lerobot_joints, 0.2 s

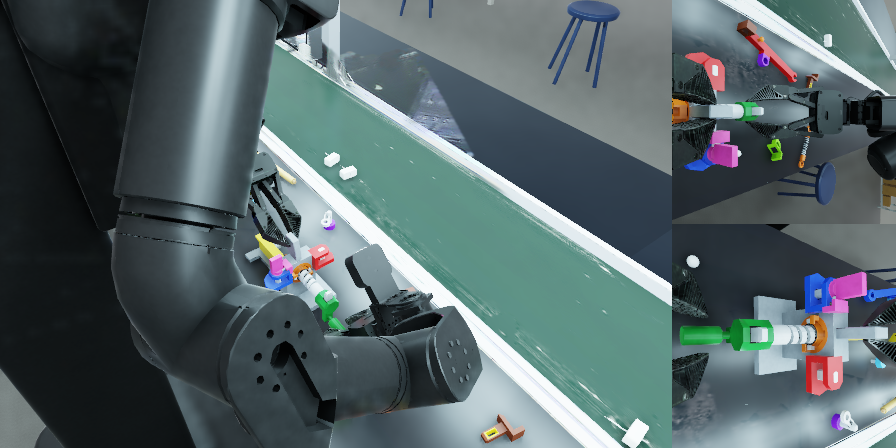R joints 32 -29 2 -89 23 -27 61, 122 -182 33, -3 70 -71, 100 4 0, 34. L joints 2 54 -65 -114 5 1 -17, 116 -32 123, 4 -86 -50, -100 -4 0, 12. Camera -169 -601 717, 42 62 -66, 83 -56 0
{"right_j1.pos": 31.5, "right_j2.pos": -28.8, "right_j3.pos": 2.1, "right_j4.pos": -88.6, "right_j5.pos": 23.4, "right_j6.pos": -27.2, "right_j7.pos": 61.2, "right_grip.pos": 36, "left_j1.pos": 2.1, "left_j2.pos": 53.8, "left_j3.pos": -64.9, "left_j4.pos": -114.2, "left_j5.pos": 4.9, "left_j6.pos": 1.2, "left_j7.pos": -17.0, "left_grip.pos": 13}

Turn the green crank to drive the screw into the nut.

{"right_j1.pos": 31.4, "right_j2.pos": -28.8, "right_j3.pos": 2.1, "right_j4.pos": -88.0, "right_j5.pos": 23.4, "right_j6.pos": -28.2, "right_j7.pos": 60.7, "right_grip.pos": 0, "left_j1.pos": 2.1, "left_j2.pos": 53.8, "left_j3.pos": -64.9, "left_j4.pos": -114.2, "left_j5.pos": 4.9, "left_j6.pos": 1.2, "left_j7.pos": -17.0, "left_grip.pos": 0}
